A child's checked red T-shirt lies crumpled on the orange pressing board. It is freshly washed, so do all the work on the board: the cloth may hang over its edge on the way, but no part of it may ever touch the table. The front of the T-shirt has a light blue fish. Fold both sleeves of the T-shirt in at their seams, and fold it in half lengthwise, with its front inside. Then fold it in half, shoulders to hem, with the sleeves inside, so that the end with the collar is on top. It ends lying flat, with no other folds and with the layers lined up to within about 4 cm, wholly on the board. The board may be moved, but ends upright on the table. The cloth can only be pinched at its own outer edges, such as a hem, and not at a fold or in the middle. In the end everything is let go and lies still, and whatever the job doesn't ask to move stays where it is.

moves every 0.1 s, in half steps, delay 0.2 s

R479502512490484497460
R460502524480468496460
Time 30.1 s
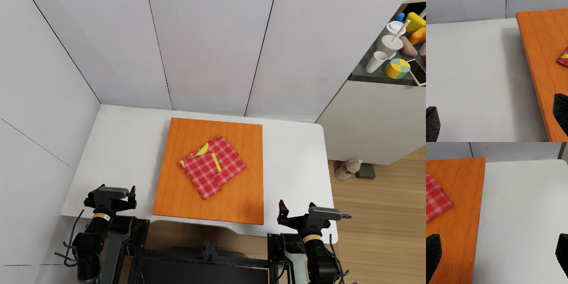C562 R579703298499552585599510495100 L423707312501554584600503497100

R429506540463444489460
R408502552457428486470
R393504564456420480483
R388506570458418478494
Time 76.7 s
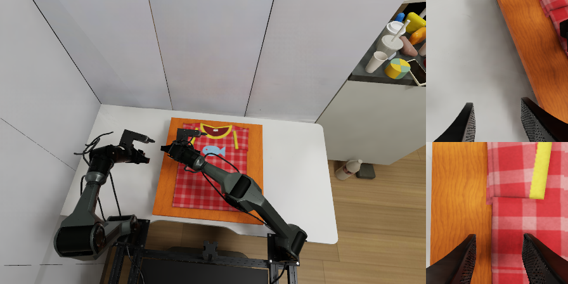C562 R472741364493590543599512491039 L431721352517588544594499467039

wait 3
R496522502498500498500
R490546503495500494500
R492548501495500494500
R500540498
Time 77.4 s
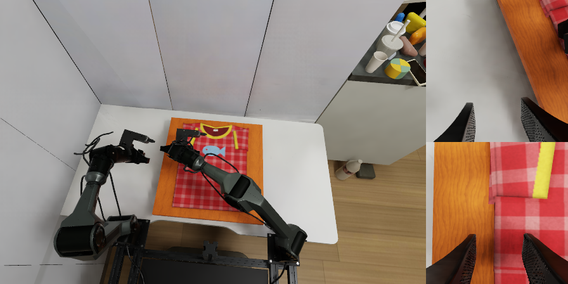C562 R472742365493590543599512491039 L431721352517588544594499467039

R502518498500500498460
R502508498500500500460
R500508498500500500474
R502506502500500498488
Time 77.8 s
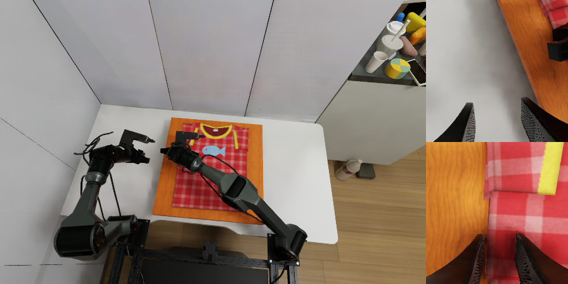C562 R471748364495591541599509491019 L431721352517588544594499467039

R502506502500500498489
R504506502500500500489
R502504502
R502506500
R504504502
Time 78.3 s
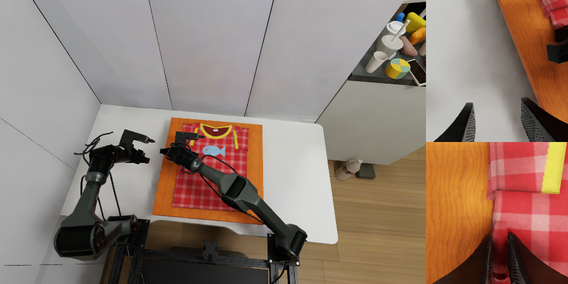C562 R471748364495591541599510491012 L431721352517588544594499467039

R504504502
R502504502
R502504502
R502504502
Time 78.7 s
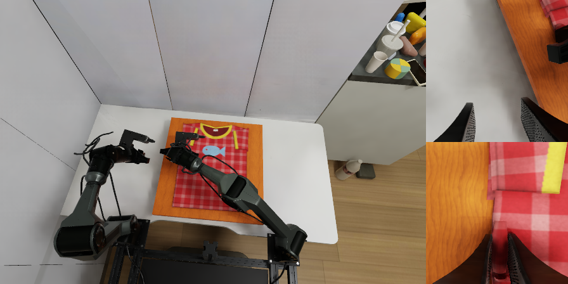C562 R471748364495591541599510491012 L431721352517588544594499467039

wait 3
R502474500500500504490
R504444500501500508490
R510402499501500516490
R514358501504498522490
R534336501504498528490
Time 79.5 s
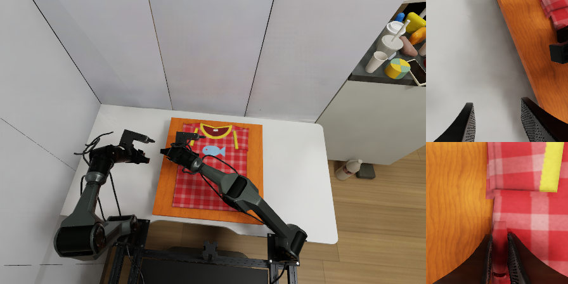C562 R471746364494591541599511491012 L431721352517588544594499467039

R550334500505498530490
R572352498505500538490
R584364499508500545490
R598384497508500551490
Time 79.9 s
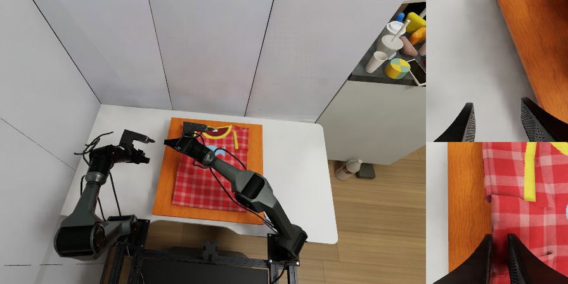C562 R478725363483590541597523490012 L431721352517588544594499467039

R608398499511498553490
R614422496511498553490
R614440496513498553490
R600464497512500549490
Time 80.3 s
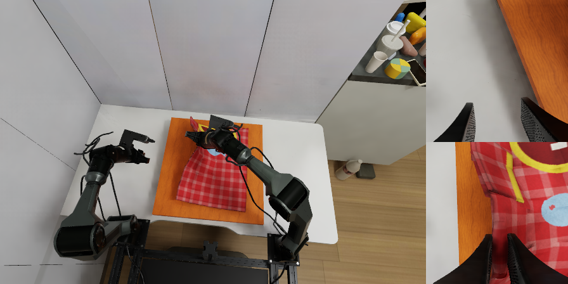C562 R497711362463583541589545489012 L431721352517588544594499467039

R586480501514500543490
R568494502513500539490
R558502503515500535490
R551510506515500533490
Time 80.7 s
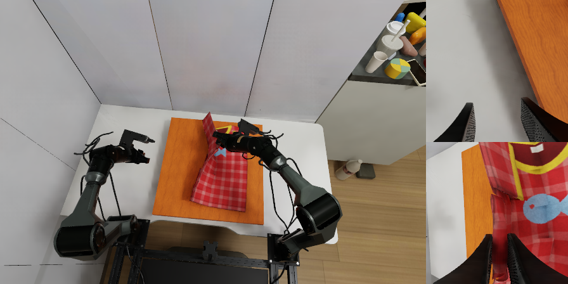C562 R515711360444572542575565488012 L431721352517588544594499467039

R547516506515500533490
R549532506513498533490
R548548502511496535490
R558568499508492527490
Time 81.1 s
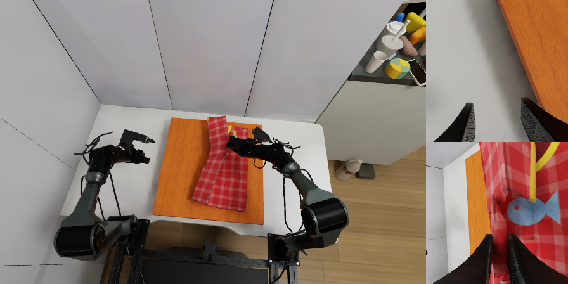C562 R525717359434560545562578489012 L431721352517588544594499467039

R568578498508490519490
R570566500508494503490
R568556498509498491490
R546532500511500483490
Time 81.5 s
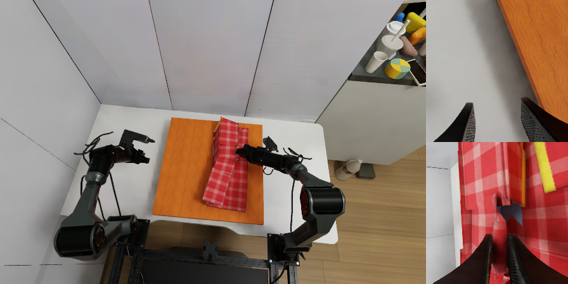C562 R536732358426551544552584489012 L431721352517588544594499467039

R528516502510500479490
R512502505509500485490
R505492506507498491490
R498484504508496495490
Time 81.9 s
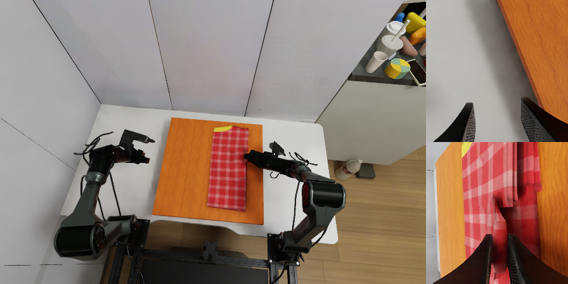C562 R545740357431557545559580489012 L431721352517588544594499467039

R494482505508496497490
R495482506508498499490
R495482506508498499490
R495484506506498499490
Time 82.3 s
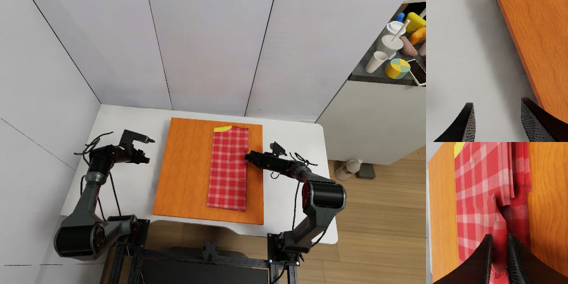C562 R546741357433559546562578489012 L431721352517588544594499467039

R497488506
R499492506
R499494506
R500494504
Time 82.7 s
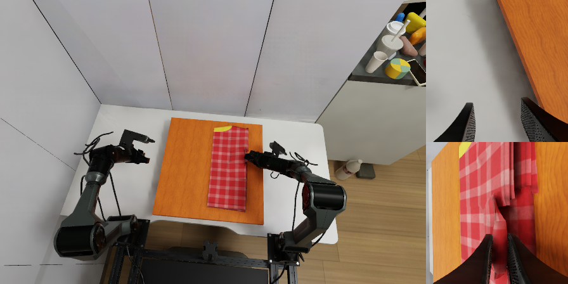C562 R545739357433558546562578492012 L431721352517588544594499467039

R500496504
hold
hold
hold
